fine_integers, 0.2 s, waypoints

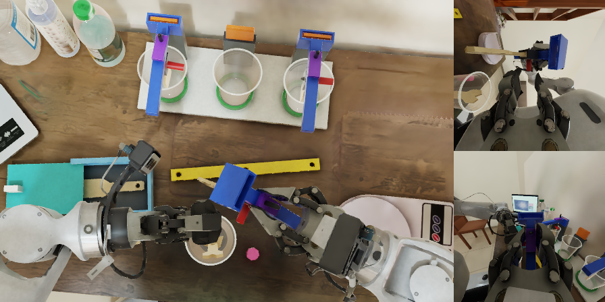R 291 -34 262, 30 94 18, 95 -31 0, 19. L 257 22 216, 21 -98 1, 1 1 100, 25. Camera 227 -1 1007, 16 2 -99, 14 -99 0
29076,-3447,26164,-12797,-9370,-15344,1938,25664,2163,21581,15515,1764,1547,2478

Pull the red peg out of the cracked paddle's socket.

29025,-3508,26074,-12827,-9384,-15291,0,25661,2163,21582,15514,1761,1546,2386
